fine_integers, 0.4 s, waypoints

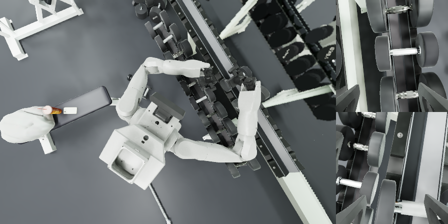R 646 -256 903, 40 40 -82, 91 -26 32, 70. L 546 -173 804, 2 -49 -87, -78 54 -32, 71. Base. Camera 62 -31 1708, 11 3 -99, 56 -83 4
64609,-25551,90280,-22686,-18767,-9155,7018,54649,-17344,80352,12427,-25770,6898,7090,0,0,0

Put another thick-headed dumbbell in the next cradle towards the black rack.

54848,-17782,82929,-21498,-16913,-11799,7206,47979,-9262,68842,10842,-27342,6023,7258,-5,2,0
